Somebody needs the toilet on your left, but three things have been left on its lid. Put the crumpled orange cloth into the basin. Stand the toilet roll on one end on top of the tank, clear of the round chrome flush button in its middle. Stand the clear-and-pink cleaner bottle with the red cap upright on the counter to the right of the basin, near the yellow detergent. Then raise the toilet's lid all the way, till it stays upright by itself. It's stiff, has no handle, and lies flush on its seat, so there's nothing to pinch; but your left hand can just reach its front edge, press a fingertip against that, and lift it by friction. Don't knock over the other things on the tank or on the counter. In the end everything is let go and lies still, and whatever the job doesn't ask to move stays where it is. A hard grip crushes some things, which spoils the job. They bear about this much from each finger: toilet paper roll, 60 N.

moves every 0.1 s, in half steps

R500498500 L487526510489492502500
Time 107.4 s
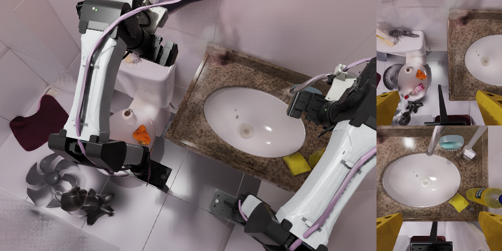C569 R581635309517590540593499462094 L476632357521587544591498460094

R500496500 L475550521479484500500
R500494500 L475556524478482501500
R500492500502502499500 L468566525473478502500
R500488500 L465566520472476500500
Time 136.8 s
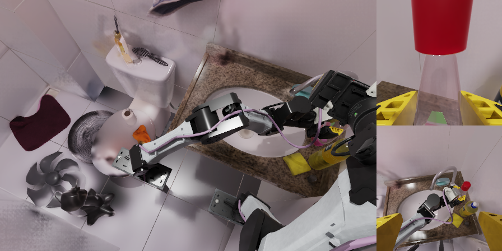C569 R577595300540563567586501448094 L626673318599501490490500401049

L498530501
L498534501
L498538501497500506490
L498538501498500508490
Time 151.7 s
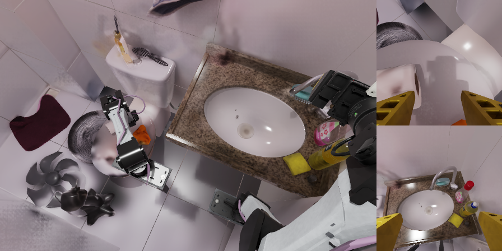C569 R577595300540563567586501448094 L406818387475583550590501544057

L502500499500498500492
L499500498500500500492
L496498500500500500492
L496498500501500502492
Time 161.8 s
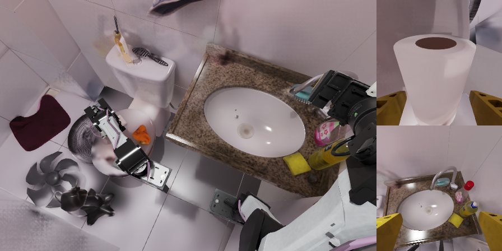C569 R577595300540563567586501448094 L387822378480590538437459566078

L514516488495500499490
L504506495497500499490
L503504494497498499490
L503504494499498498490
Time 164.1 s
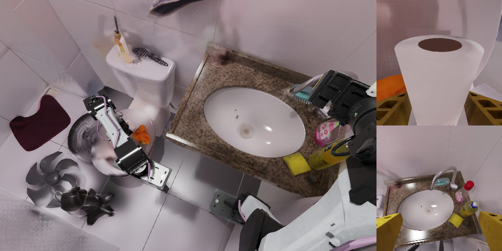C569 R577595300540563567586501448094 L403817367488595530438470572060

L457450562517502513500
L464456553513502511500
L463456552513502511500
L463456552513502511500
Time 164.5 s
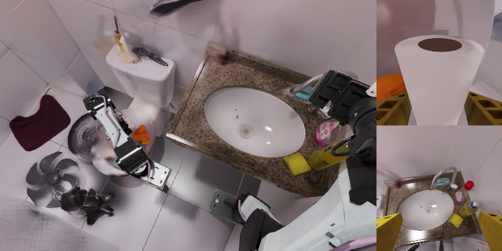C569 R577595300540563567586501448094 L401815369486594532438467571060

L465460548513502511500
L474470538509502508500
L488486519505502504500
hold
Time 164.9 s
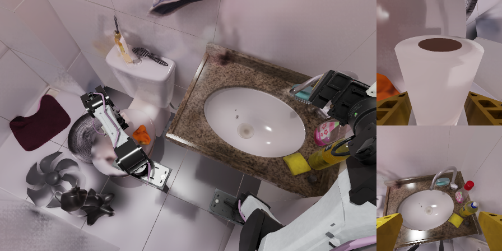C569 R577595300540563567586501448094 L397810376482591538441460570060

L507508492
L507508492
L507508492
L507508492
L507508492
L506508494
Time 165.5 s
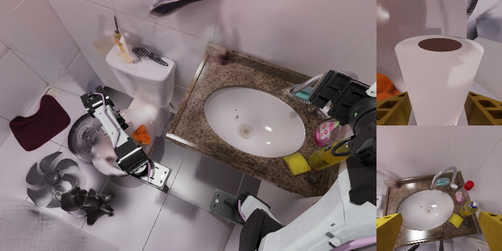C569 R577595300540563567586501448094 L397810376482591537441460570060

L506506494
L504506495
L504506495
L502506496
L502506496
L502506496
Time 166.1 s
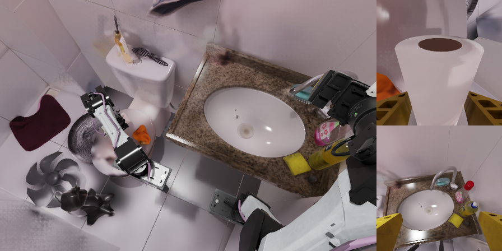C569 R577595300540563567586501448094 L397810376483591537441460570060

L504506495
L505506493
L504504495
hold
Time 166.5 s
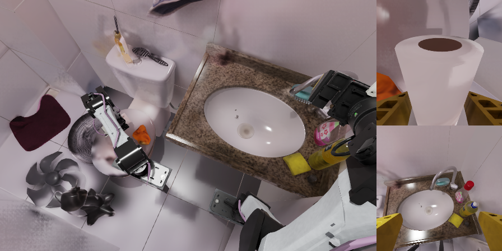C569 R577595300540563567586501448094 L397811375483591537441461570060

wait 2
L499482510501506506500
L498464520501514513500
L495434535501524525500
L482398561505532536500
L464364590513538546500
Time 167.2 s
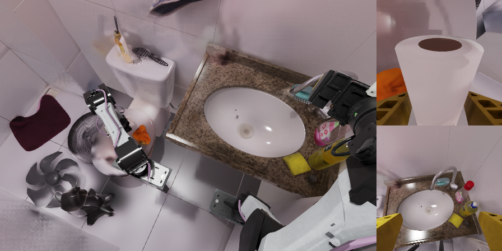C569 R577595300540563567586501448094 L403807373483593534452462579060

L450380593517528541500
L452378588518528543500
L467380570512528544500
L484372556506532547500
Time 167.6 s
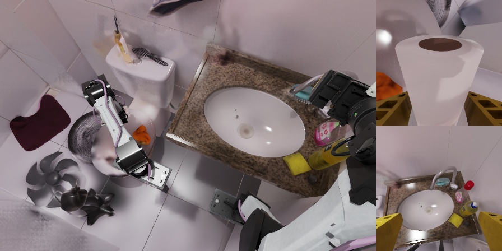C569 R577595300540563567586501448094 L401793381473587541472453584060

L489356564508536551500
L483342574513538555500
L473372566513526543500
L477372560514524545500
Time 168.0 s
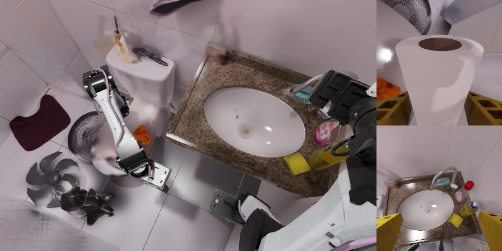C569 R577595300540563567586501448094 L403778387466581547497449586060

L487368549513524546500
L502352536508528551500
L505334548511532556500
L491362552514522545500
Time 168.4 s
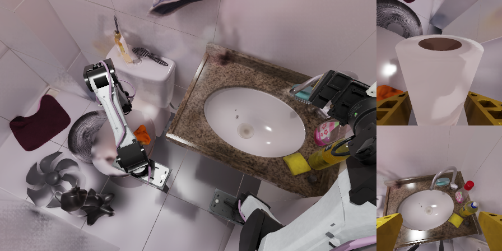C569 R577595300540563567586501448094 L407763388460575552520452585060

L491358544515520547500
L498356529514522548500
L513342511510524554500
L517326518513526559500
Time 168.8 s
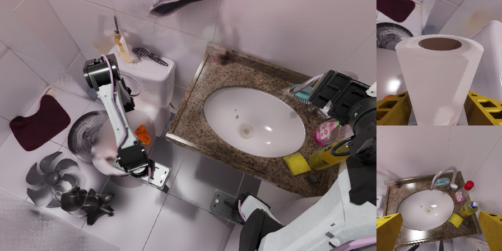C569 R577595300540563567586501448094 L411748387454568557540458582060

L503358529518518547500
L506362522518516547500
L512362509515516549500
L532360500513518555500
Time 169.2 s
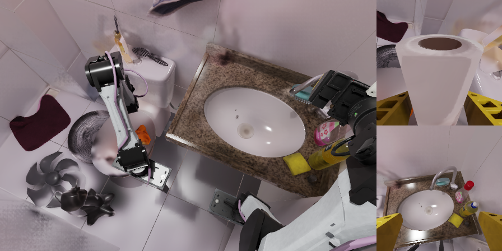C569 R577595300540563567586501448094 L415734386449558564557467575060

L547354517518520559500
L552372537522518559500
L555392542520514555500
L550416554521508548500
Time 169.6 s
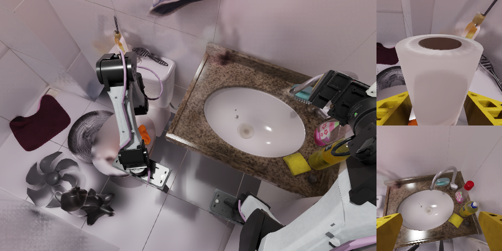C569 R577595300540563567586501448094 L426723389447545572573480566060

L548438560521504541500
L546458564521502536500
L543478563517500529500
L540486562517500525500
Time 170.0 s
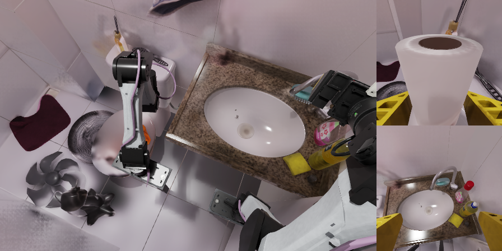C569 R577595300540563567586501448094 L437720400445530578580492559060

L538488566517500522500
L541492567516500521500
L542496566515500519500
L544498565514500517500
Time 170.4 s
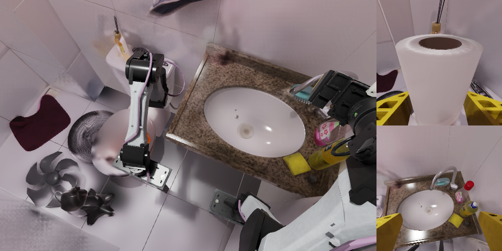C569 R577595300540563567586501448094 L446724411445522581583498556059

L537504557513500515500
L530510548512500514500
L521512536510498510500
L514506529511498507500
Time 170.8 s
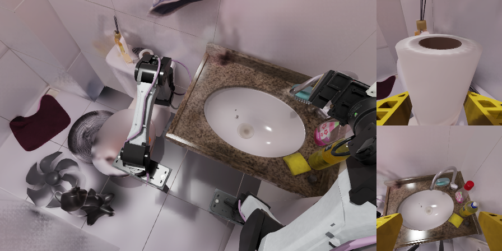C569 R577595300540563567586501448094 L451730418446517582584502555059

L509500520512498505500
L505498516511498503500
L503496512511498503500
L502492511512498500500
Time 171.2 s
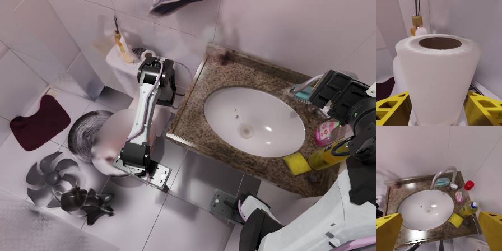C569 R577595300540563567586501448094 L453734420445516582584505555059

L501490509512498500500
L502490508513498499500
L502492508513498499500
L501494506511500498500
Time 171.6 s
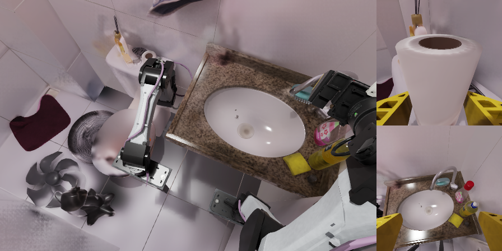C569 R577595300540563567586501448094 L453735421445514582583503555059

L500494504509500499500
L499492503506500499500
L500492504506500499500
L499492503
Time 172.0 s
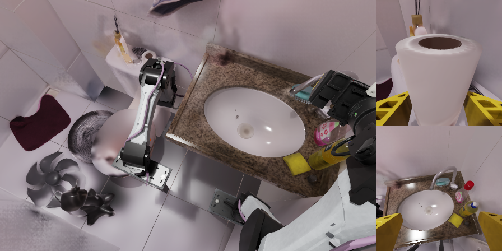C569 R577595300540563567586501448094 L453735421445513582583503555059

L499492503
L499492503
L499492503
L502492503
L499492503
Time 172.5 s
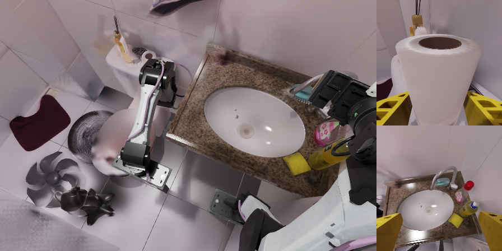C569 R577595300540563567586501448094 L453735421445513582583502555059

L499492503
L501492502
L501494502
L501496502
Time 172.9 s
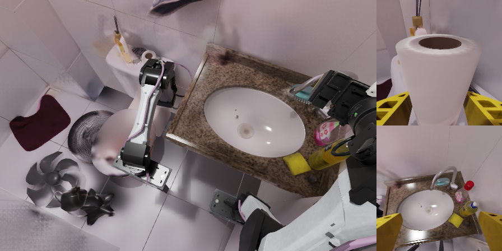C569 R577595300540563567586501448094 L453735421445512583583501555059

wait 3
L500500500
L500504500
L500504500500500500527
L500504500500500500527
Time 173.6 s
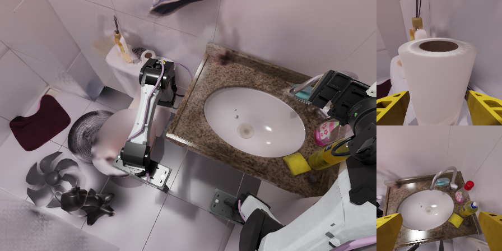C569 R577595300540563567586501448094 L453734421445511583583500555077

L499506498498500501516
L498508497
L500510496
L500510496
L509506479489508497500
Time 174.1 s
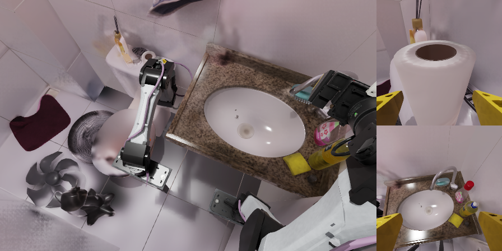C569 R577595300540563567586501448094 L453734421445511583583501555085

L518500464482514492500
L530490444471524486509
L542460448474530478509
L524448461477526476505
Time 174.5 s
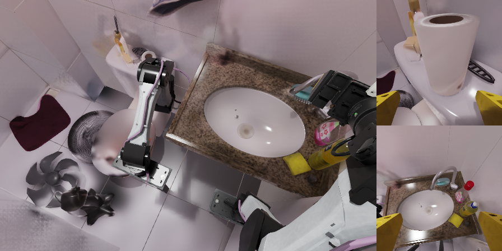C569 R577595300540563567586501448094 L455736410454528584588507546093

L498464464474522476500
L466496462472514479500
L439520454467506482500
L432526454468502484500
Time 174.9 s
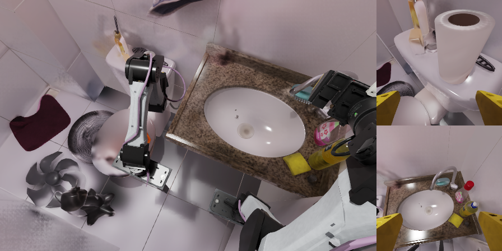C569 R577595300540563567586501448094 L449736403461544581591506540093

L439526454469502483500
L446524455471502482500
L451526455473502481500
L455534450472500479500
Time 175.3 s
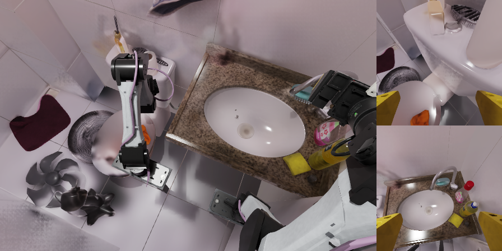C569 R577595300540563567586501448094 L438742395463558572591506542093

L460540447469500479500
L465542447469500479500
L469546446470500476500
L472552444469498474500
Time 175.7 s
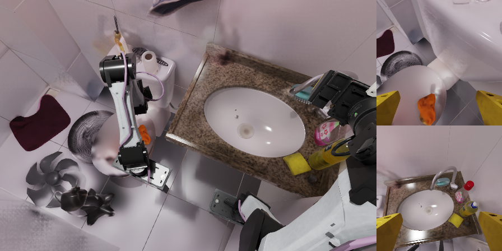C569 R577595300540563567586501448094 L431750386468572562590503544093

L479560443469498474500
L484570445466496473500
L490582443463496473500
L495592436461494472500
